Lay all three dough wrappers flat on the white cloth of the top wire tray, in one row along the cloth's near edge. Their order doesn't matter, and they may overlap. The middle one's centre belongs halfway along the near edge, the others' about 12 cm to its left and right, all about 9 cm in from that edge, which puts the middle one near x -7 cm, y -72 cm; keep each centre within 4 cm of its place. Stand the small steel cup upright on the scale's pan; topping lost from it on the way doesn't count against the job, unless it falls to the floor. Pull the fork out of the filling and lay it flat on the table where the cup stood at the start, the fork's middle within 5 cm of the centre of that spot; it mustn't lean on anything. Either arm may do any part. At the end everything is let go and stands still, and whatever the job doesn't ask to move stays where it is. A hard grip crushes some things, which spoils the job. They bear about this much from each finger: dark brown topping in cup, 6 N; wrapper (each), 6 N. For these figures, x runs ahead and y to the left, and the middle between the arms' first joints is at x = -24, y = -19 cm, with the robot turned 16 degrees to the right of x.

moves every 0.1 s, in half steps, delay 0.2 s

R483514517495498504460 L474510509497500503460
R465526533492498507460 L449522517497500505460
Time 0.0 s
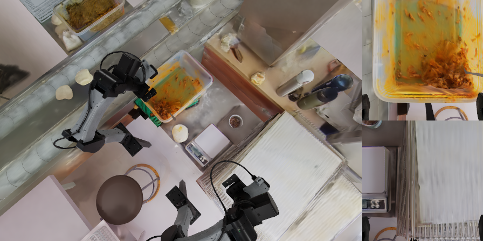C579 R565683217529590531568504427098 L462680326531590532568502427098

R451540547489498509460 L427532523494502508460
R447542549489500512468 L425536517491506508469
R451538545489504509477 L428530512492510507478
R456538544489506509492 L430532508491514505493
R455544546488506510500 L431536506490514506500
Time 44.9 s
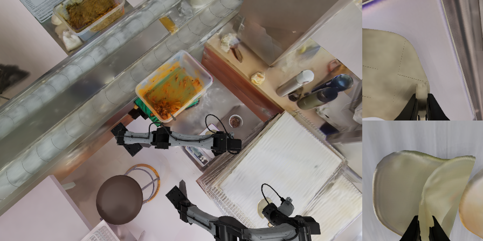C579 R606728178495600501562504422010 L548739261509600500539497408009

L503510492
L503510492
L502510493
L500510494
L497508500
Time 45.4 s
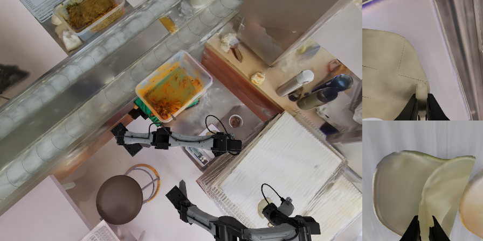C579 R606728178495600501562504422010 L549739259510599500539496408009

L497504503
L497504503
L497502503
L497504503
L497502503
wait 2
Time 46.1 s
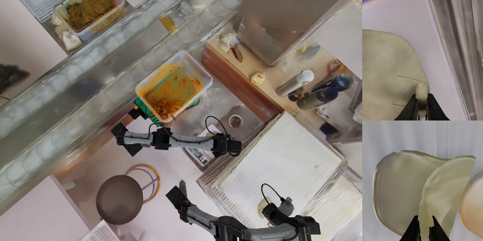C579 R606728178495600501562504422010 L549740259510599500539496408009

hold
R497470505499500493500 L498500501501500502519
R494440508500500484500 L498500501501500502519
R494414511500500479500 L498500504501500502511
R492374515503502466500 L497454508499498493500
R497342521503502455500 L497406508498498483500
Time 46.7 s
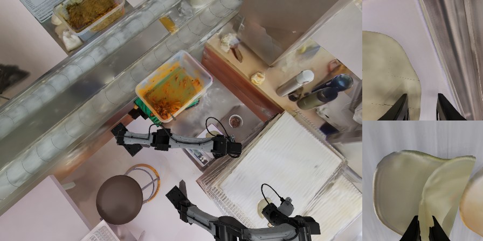C579 R604726178493600500562504422010 L550740257511599500538496408027

R508362522503500455500 L497408508498498483500
R500360540505498454500 L484382519496484480500
R488368553507498457500 L472366529493470477500
R475382569509498461500 L459376538490456479518
R469392577510500462500 L458386544490448479518
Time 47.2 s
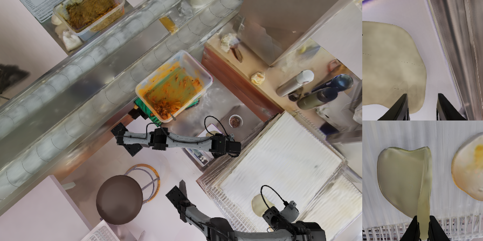C579 R600710180505600500561497421010 L547734259512599501541496409027

R480416559509500468500 L476414531491460481510
R476442558510502475500 L478430530493458482500
R473460560510502481500 L472436529491456484500
R462468575511502482500 L458430537490448485500
R458462583514500480500 L456414544490444482500
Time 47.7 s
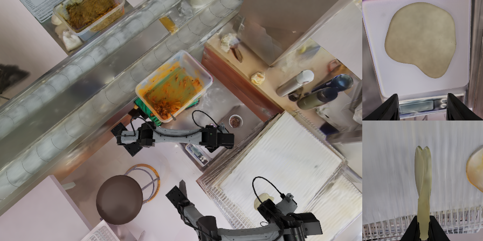C579 R593700190512599502562494422010 L537723265513599501563493423045

R459458581516504478500 L454406545490442482500
R463458579517504477500 L451412545490442482500
R466466580517504480500 L446422541490442488500
R466476580517504483500 L439430542489442491500
R498494544512506490500 L439430542489442491500
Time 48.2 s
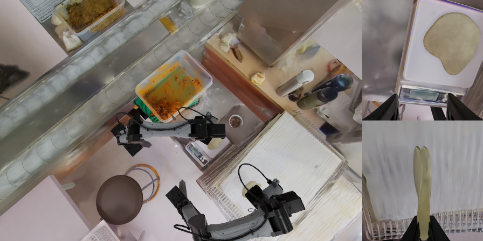C579 R581701204508600503564497423010 L527714273515599502585488448045

R528508508509506492500 L435430541489442491500
R554516477505506493500 L433432539488442492500
R567526464502504496500 L432436537488442492500
R571528460502498496500 L431444536485444495500
R570522458500492494500 L428450533482444494500
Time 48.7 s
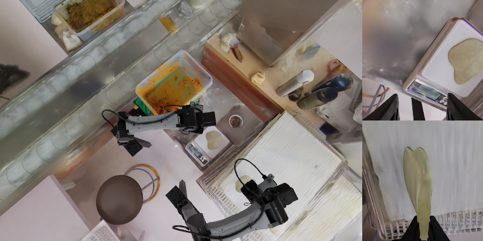C579 R578705206502600502560500420010 L516706282514599502598486483045

R574512457504490489500 L427458529478446496500
R580504458504490486500 L426464524474448494500
R581502456504490483500 L429474519469452495500
R583508455504490483500 L431480515468454493500
R578516456504490486500 L434486512465456493500
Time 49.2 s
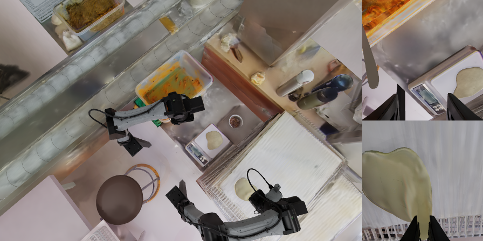C579 R588715192492600498558503419010 L502702292512599497597489523045

R578518459504490486500 L436486508467458492500
R566506475504490483500 L456482498474470491500
R561502482504492483500 L478476487482484489500
R558498484504492480500 L496474480490494488500
R558500484503494482500 L499474480492498488500
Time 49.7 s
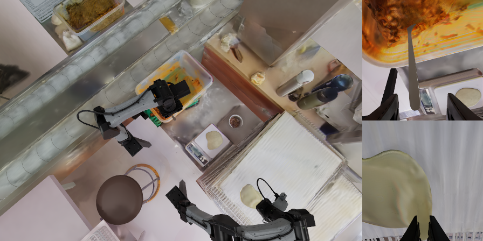C579 R596723183487599498559507420010 L491704298512598485588497548045

R551502485504494483500 L498476483495500488500
R550500491503494482500 L497474484497500490500
R549496495503494479500 L498478489498500491500
R547492496502496477500 L499486493
R547492496503496476500 L500494497
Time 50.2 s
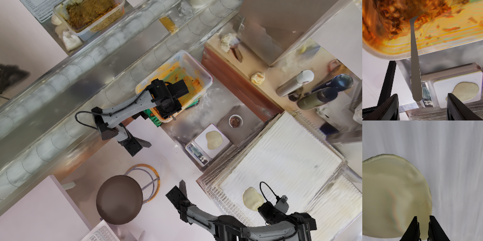C579 R599727180484599499560508420010 L491702296515597483587495549045

R546494495503496479500
R544500493503496479500
R541498496503496482500
R540494500503496482500
R535492504503496482500
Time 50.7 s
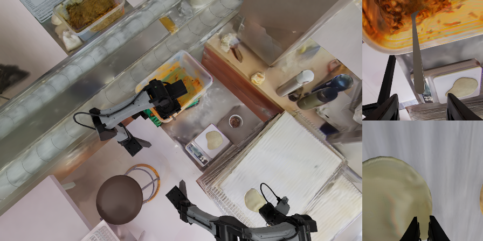C579 R601728178486599499560507421010 L491701295517597482587494549045

R535490504503496482500
R535490504503498482500
R535490504503498482500
R532490504501498483500
R530490504503498485500
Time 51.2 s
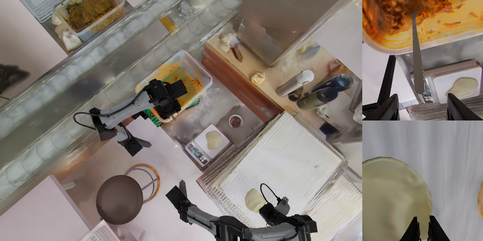C579 R601729178486599499561507421010 L491700295517597482587494549045

R524490503502498487500
R515490503502500490500
R508490503502500493500
R501490502
R498492501
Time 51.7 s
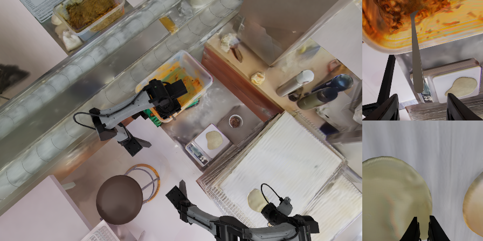C579 R605729178492600499562504422010 L491700295517597482587494549045

R497492503
R496492501
R496492501
R496492501
R494492500
R493494501
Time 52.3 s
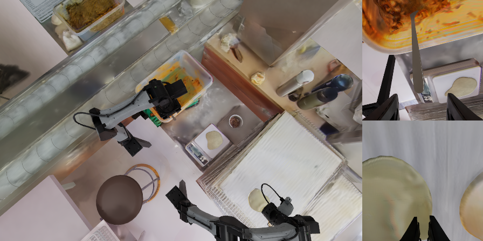C579 R606729178494600500562504422010 L491700295517597482587493549045

R493496501
R494500500
R494502500
R494502500
R497502500
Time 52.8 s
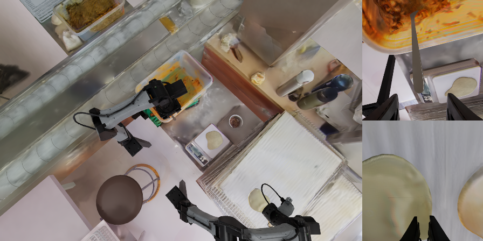C579 R606727178495600500562503422010 L491700295517597482587493549045

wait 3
R497502500500500503518
R497502500500500503518
R500502500498500501511
hold
R503502500
R504502499
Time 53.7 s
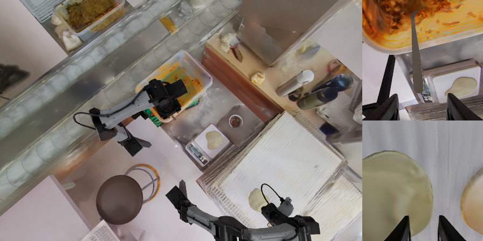C579 R605727178494600500562504422027 L491700295517597482587493549045

R504456499499500490500
R504408502500500479500
R487398525500500479500
R465402546500498482500
R448442566501498492500
R443482578498498501500
R443512578498500507500
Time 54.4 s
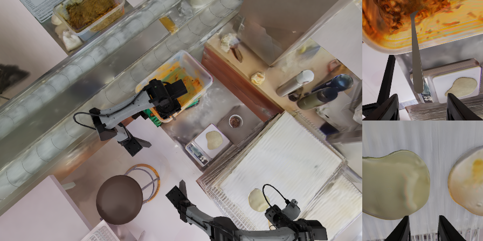C579 R603711183506600501563497423027 L491700295517597482587494549045

R446520573497502508500
R449514570
R452506570497502500500
R452502570
R455504570499504498500
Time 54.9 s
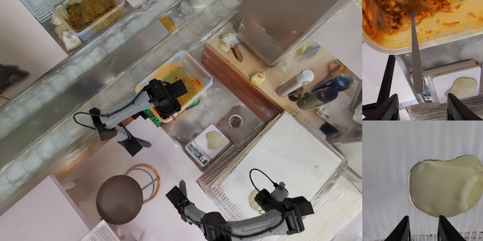C579 R592713199500600500566500425027 L491700295517597482587494549045

R455506570500504500500
R457508569498504501500
R454510569
R451510572498504501500
R449510570
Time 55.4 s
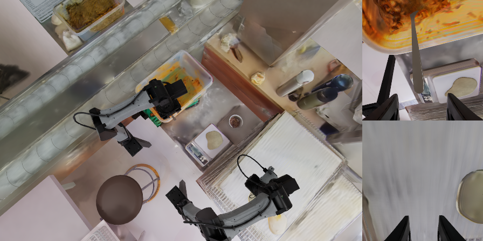C579 R584714213499600499568500427027 L491700295517597482587494549045

R451508569498504501500
R451510569
R451510569497504503500
R451512569
R454514572498504504500
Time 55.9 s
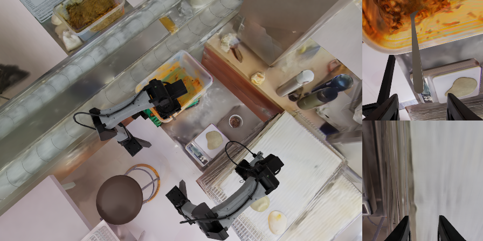C579 R573714229498600499570501429027 L491700295517597482587494549045

R455520573497504505500
R456526575495504507500
R453530575495502507500
R452530573497502505500
R468524549497504505500
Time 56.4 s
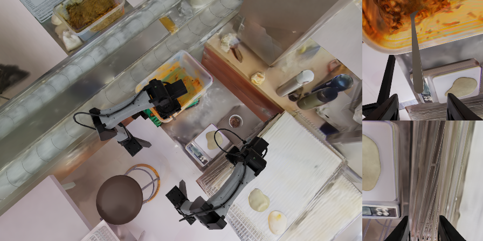C579 R563715244497600499572501430027 L491700295517597482587494549045

R473528545497504503500
R476530542497504503500
R474534543
R480530538
R488530532
